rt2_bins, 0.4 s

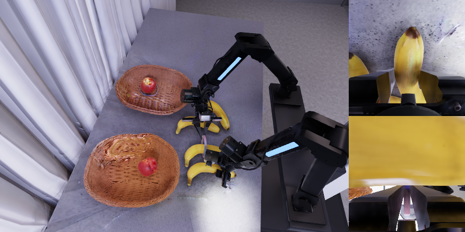R 354 14 47, -15 89 -42, -98 -17 -2, 9. L 285 139 14, 41 -6 -91, 14 99 -1, 36. Camera 407 532 958, 7 -55 -83, -99 -13 0

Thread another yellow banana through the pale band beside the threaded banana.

0 128 128 128 128 128 128 255 126 129 150 128 130 128 255
